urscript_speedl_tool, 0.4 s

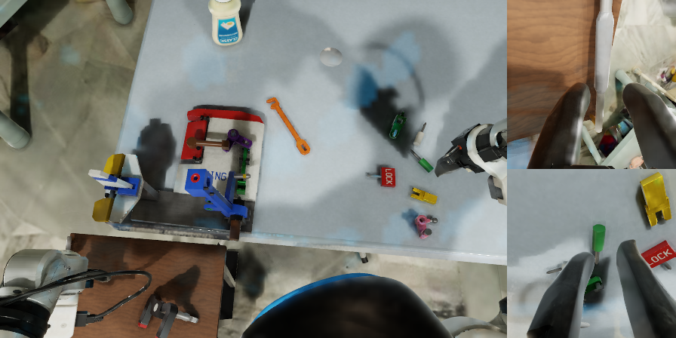R 317 605 246, -16 97 19, -78 -1 -62, 26. L -310 658 67, -43 90 11, -90 -43 -4, 23. Camera 661, 0 94 35, 100 0 0

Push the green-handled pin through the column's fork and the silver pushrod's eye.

speedl(in_tool([0.000, 0.000, 0.000, 0.00, 0.00, 0.00]), a=5) # right
rq_move(172) # right
speedl(in_tool([-0.001, 0.000, 0.025, 0.00, 0.00, 0.00]), a=5) # left
rq_move(178) # left
